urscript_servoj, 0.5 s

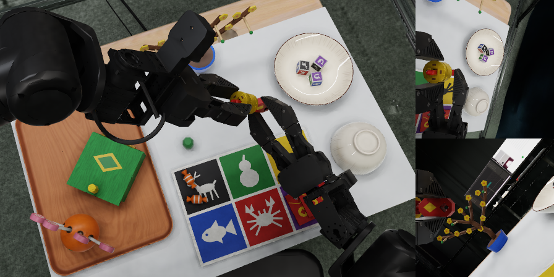R joints 19 -38 32 -115 -160 0 22, 404 -63 166, 87 50 0, -38 66 -64, 28. L joints -73 53 -79 -120 95 50 10, 393 -12 227, 19 -62 -76, -85 -49 18, 35. Camera 150 39 877, 26 0 -96, -1 -100 0
servoj([0.3262, -0.6689, 0.5596, -2.0106, -2.7867, -0.0041, 0.3832]) # right
rq_move(189) # right
servoj([-1.2816, 0.9186, -1.3736, -2.0879, 1.6513, 0.8705, 0.1772]) # left
rq_move(171) # left

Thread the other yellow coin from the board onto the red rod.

rq_move(255) # right
servoj([-1.2732, 0.9033, -1.3813, -2.0750, 1.6404, 0.8622, 0.1789]) # left
rq_move(255) # left
